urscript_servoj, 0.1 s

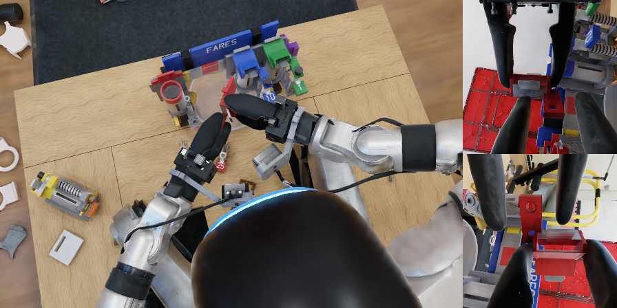R joints -49 -68 64 -26 -24 16 -18, 303 -50 412, 71 68 -17, 13 11 99, 38. L joints -30 44 -36 -10 45 -11 6, 287 -17 389, 62 -79 3, -11 -12 -99, 38. Camera 118 34 942, 21 -9 -97, -38 -92 0
servoj([-0.8495, -1.1827, 1.1166, -0.4472, -0.4228, 0.2777, -0.3060]) # right
rq_move(141) # right
servoj([-0.5213, 0.7700, -0.6253, -0.1664, 0.7853, -0.1974, 0.1042]) # left
rq_move(140) # left

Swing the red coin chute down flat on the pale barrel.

rq_move(255) # right
servoj([-0.5317, 0.7655, -0.6308, -0.1555, 0.7950, -0.1946, 0.1000]) # left
rq_move(142) # left
